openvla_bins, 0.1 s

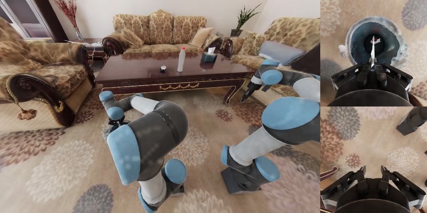R 684 -60 816, -1 73 68, -80 40 -44, 51. L -325 145 796, -1 73 68, -81 39 -44, 8. Camera 972, 1 -74 -68

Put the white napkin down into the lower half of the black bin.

128 128 128 128 128 128 152 128 128 128 128 128 128 1
